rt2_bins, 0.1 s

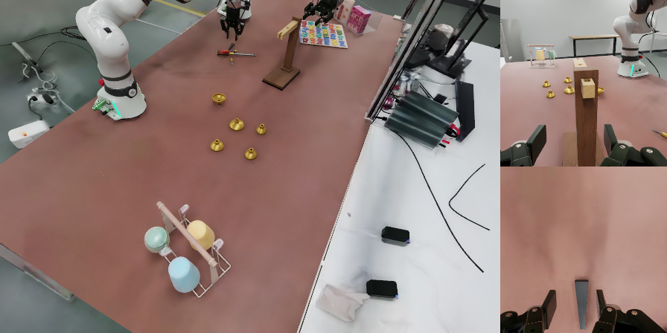R 116 205 44, -2 -1 -100, 99 15 -2, 49. L 537 220 251, -26 -93 -25, -96 26 0, 70. Camera 848 -1136 859, -22 56 -80, 89 45 7

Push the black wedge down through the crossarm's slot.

0 128 128 126 128 128 128 113 128 128 128 128 128 128 56
